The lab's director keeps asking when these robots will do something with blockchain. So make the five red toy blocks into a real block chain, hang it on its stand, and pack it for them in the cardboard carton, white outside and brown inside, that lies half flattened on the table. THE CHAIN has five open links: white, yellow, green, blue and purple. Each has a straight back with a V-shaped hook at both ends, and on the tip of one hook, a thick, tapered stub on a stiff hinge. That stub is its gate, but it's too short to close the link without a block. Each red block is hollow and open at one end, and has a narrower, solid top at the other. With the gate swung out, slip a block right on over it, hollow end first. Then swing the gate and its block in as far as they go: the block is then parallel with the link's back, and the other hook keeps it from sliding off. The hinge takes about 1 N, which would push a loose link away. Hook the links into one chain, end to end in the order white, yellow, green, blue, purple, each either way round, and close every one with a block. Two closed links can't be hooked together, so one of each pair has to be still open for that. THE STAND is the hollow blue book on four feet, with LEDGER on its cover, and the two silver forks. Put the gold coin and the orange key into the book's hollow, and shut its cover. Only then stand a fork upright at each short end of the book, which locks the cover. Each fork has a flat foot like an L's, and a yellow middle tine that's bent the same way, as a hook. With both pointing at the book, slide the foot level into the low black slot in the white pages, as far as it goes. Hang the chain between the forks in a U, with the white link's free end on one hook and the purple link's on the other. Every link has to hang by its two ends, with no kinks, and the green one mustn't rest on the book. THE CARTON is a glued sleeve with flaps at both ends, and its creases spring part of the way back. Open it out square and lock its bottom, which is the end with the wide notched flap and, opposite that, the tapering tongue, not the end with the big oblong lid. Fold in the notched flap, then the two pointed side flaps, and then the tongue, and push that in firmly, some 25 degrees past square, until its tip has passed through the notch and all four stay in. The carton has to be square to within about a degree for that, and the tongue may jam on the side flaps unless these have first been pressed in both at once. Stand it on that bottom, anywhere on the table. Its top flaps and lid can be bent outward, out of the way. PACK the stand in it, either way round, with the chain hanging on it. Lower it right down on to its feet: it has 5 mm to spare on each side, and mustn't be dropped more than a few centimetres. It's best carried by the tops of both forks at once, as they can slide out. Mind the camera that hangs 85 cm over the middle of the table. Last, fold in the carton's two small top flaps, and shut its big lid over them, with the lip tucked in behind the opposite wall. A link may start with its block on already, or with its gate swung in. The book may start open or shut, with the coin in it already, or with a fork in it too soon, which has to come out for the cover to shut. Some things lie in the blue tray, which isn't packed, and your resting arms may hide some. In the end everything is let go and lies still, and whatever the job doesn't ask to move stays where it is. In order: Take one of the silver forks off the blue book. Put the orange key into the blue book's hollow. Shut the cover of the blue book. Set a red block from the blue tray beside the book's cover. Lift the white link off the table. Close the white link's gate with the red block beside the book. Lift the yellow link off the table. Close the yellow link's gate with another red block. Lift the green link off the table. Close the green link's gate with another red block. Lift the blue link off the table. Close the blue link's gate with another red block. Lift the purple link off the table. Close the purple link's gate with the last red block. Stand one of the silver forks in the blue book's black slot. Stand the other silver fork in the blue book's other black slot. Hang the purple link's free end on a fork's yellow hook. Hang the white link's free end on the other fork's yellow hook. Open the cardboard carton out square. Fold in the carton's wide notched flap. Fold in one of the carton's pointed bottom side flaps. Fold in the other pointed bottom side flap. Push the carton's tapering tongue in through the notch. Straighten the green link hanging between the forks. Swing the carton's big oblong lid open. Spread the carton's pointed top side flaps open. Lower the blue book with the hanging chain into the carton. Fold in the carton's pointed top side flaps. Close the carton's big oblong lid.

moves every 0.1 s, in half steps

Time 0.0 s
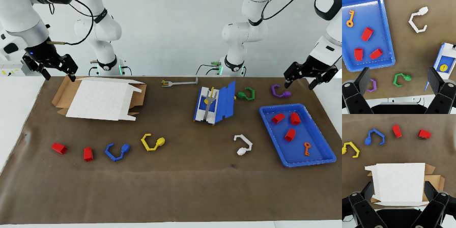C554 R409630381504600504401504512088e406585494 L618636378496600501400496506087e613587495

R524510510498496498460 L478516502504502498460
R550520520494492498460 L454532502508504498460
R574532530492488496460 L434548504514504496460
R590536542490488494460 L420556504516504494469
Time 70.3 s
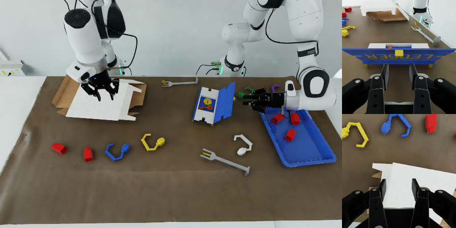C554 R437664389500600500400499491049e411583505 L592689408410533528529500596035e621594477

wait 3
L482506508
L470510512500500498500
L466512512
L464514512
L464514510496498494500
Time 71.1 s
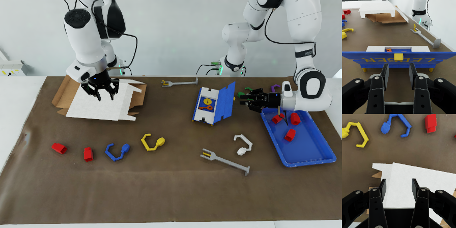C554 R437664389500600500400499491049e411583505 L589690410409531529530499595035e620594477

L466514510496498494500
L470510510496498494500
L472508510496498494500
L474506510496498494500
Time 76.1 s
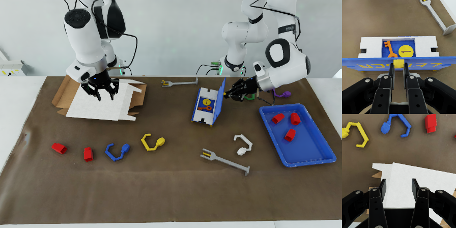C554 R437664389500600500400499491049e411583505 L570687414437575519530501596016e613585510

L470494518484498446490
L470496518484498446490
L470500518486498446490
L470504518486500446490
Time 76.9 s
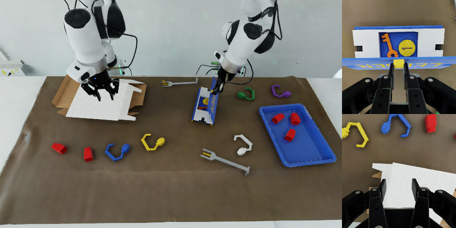C554 R437664389499600500400499491049e411583505 L557687419485599503529501596016e608585524

L474518510486498446490
L474520506486500448490
L472522500486498448490
L470524492488498448490
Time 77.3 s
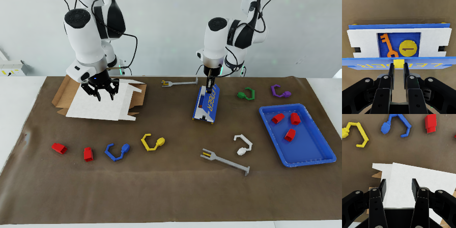C554 R437664389499600500400499491049e411583505 L553690423512599493530503595016e604585524

L470528488490498446490
L470532484492496446490
L470534480492494448490
L470536476492494448490
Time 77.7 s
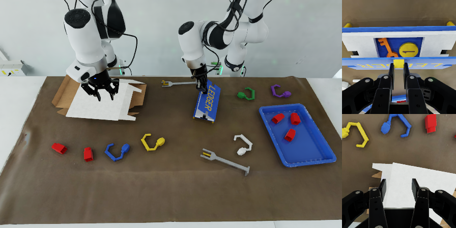C554 R437664389499600500400499491049e411583505 L549695426539591484531503595016e599586516

L470536476492494448490
L470538474492494448490
L470538474492492452490
L470538474492492456490
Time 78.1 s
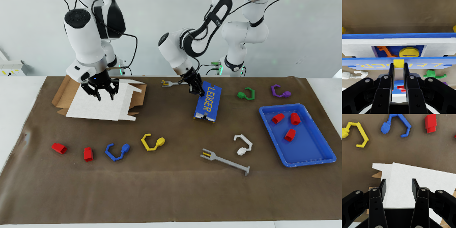C554 R437664389499600500400499491049e411583505 L547700426561577478532501595016e594588498

L476530474492492466490
L478526474492492472490
L484518472492492474490
L486514472492492476490
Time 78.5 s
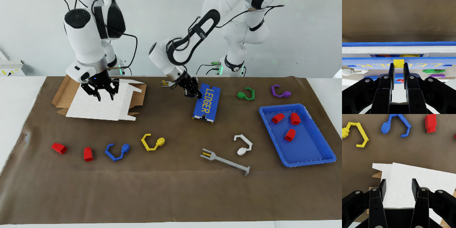C554 R437664389499600500400499491049e411583505 L545705427571567476532500595016e589594484

L490512472492494478490
L490512472492494478490
L492514474492494476490
L494512474492494478490
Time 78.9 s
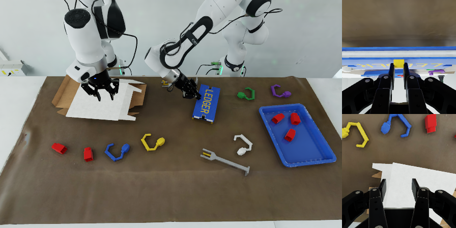C554 R437664389499600500400499491049e411583505 L544706427576560475532500595016e585598479

L494508472494492484490
L496506472496492488490
L498506472498492492490
L500506472498494494490
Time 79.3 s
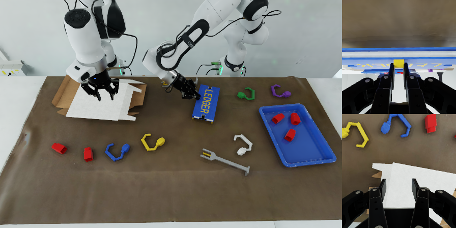C554 R437664389499600500400499491049e411583505 L544707427578557475531500595016e582600477

L500506474498494494490
L500506474498494494490
L500506474498494494490
L500506474498494494490
L500506474498494494490
L500506474498494494490
L500506476498496494490
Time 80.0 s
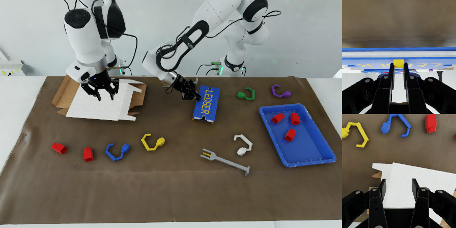C554 R437664389499600500400499491049e411583505 L544707425579556475530500595016e582601476

L498508484498496496490
L496508492
L496508496
L496508498
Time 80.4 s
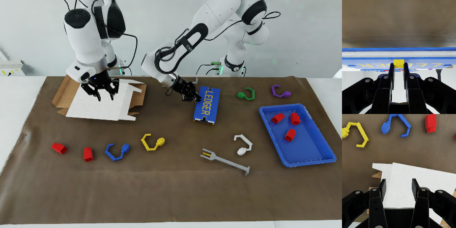C554 R437664389499600500400499491049e411583505 L544706424581554476529500596016e581603474

L496508498
L496508498
L494504488502510504490
L490500480502518506490
L482498468504532508490
L478496460506544506490
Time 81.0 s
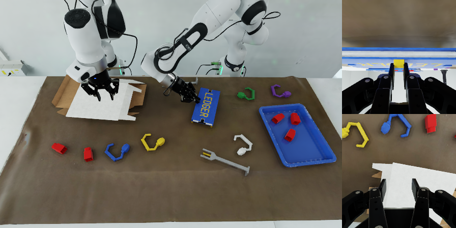C554 R437664389499600500400499491049e411583505 L542706420578555470535501594016e581602474

L476496456506554506490
L480496458506558504490
L484496458508562504490
L488496458508562502490
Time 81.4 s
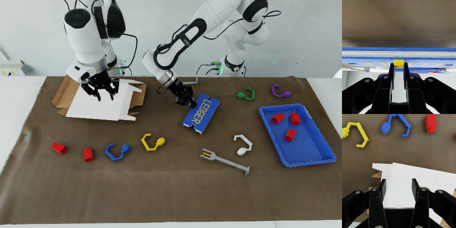C554 R437664389499600500400499491049e411583505 L536707411567556452557502582016e583600476

L490496456508562500490
L492496456506562500490
L494496458506562498490
L498496458506562498490
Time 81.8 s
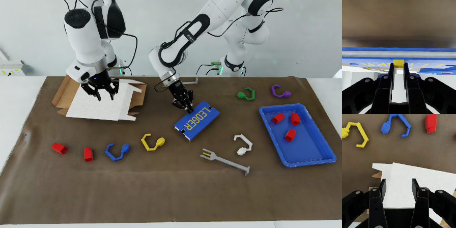C554 R437664389499600500400499491049e411583505 L530707402550556435578503563016e587597480

L500496460506562496490
L502496460506562496490
L504496460506560494490
L508496466504554494490
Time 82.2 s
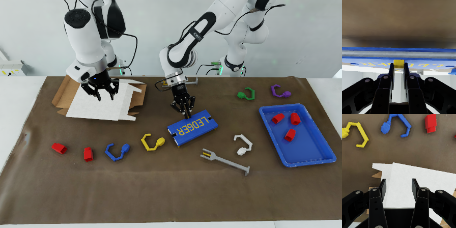C554 R437664389499600500400499491049e411583505 L526707393529557423593504538016e591594482

L512496478504544494490
L514496488504538492490
L514496494504534492490
L514496496504530492490
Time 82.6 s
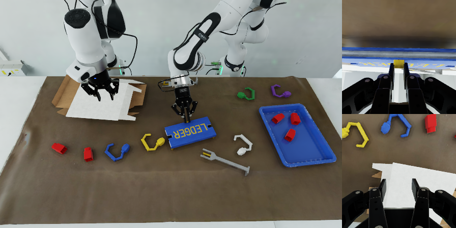C554 R437664389499600500400499491049e411583505 L525707387515556419598504521016e594593483

L516496500504528492490
L520496506504522494490
L520496508504520494490
L520496508504522494490
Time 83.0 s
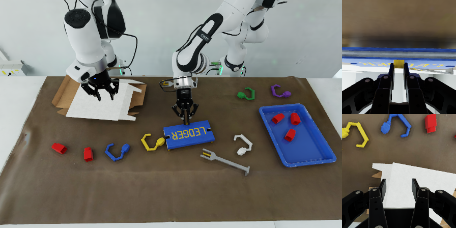C554 R437664389499600500400499491049e411583505 L523707384508556418599503512016e595593483

L518496506504524492490
L520496508504520492490
L522496514504514492490
L522496518504510494490
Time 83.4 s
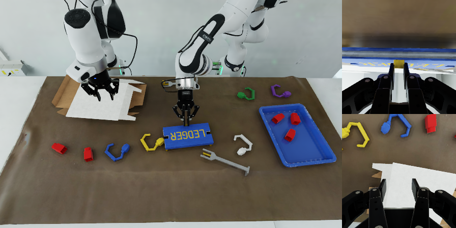C554 R437664389499600500400499491049e411583505 L523707383503556418600503505016e596593482

L522496520504508494490
L524496520504508494490
L524496520504508494490
L524496520504506494490
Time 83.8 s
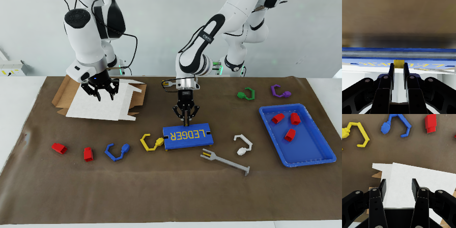C554 R437664389499600500400499491049e411583505 L523707383502556417600503505016e596593482

L524496522504506494490
L524496522504506494490
L524496522504506494490
L524496522504506494490
L524496522504506494490
L522496520502506494490
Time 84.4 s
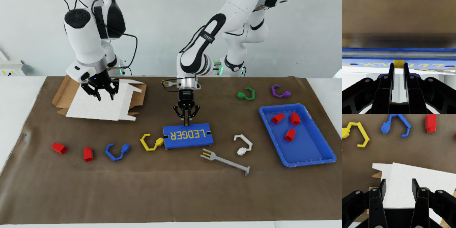C554 R437664389499600500400499491049e411583505 L523707383501558418600503503016e596592483

L520496518500502494490
L518494514
L516494512
L516494510
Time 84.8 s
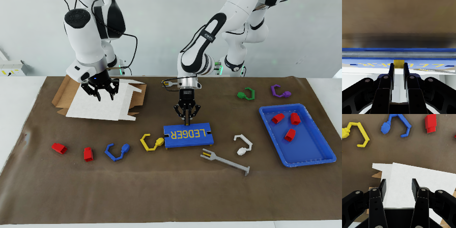C554 R437664389499600500400499491049e411583505 L524707384501558418600502502016e596592484

L516494510500500496519
L516494510500500496519
L516494510500500496519
L514492508498500496511
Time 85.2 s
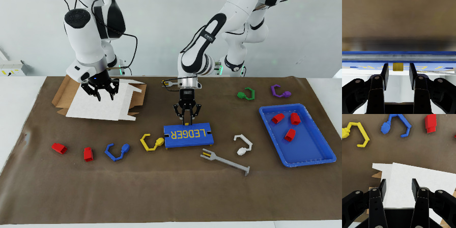C554 R437664389499600500400499491049e411583505 L524708385501558419600501502035e597592484

L512486504
L510486504
L510486502
L508486502
L508486502
L508486502
L508486502
L508486502
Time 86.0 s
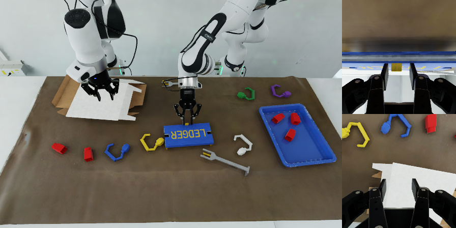C554 R437664389499600500400499491049e411583505 L525708385501558419600501502035e597592485

L508486500
L504478512
L500474524
L502464544500498502500
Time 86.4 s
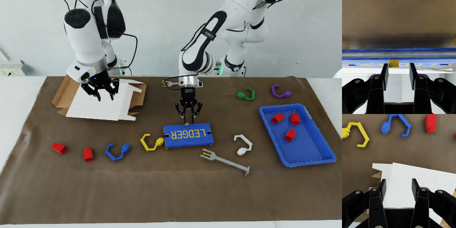C554 R437664389499600500400499491049e411583505 L526706387501558418600500502035e597590488

L504454558502496504500
L522450558504492510512
L538448552506486516512
L562458532508478524511
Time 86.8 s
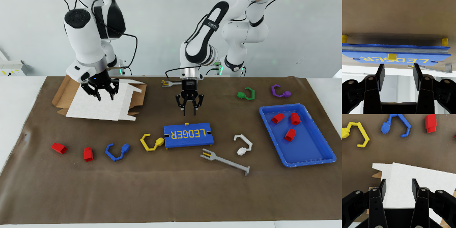C554 R437664389499600500400499491049e411583505 L528701394501561421600505506047e598587499

L580470512512474530500
L592482496514468536500
L594492488518464540500
L592496486518462542500
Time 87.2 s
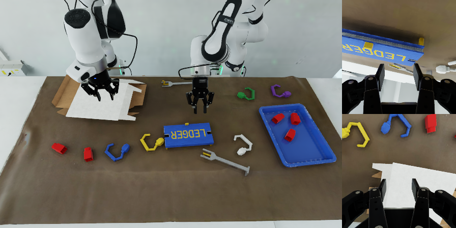C554 R437664389499600500400499491049e411583505 L542698394502567426596519520047e600586508

L588498486518460542500
L586498486518460540500
L586498486518458540500
L586498486518460536500
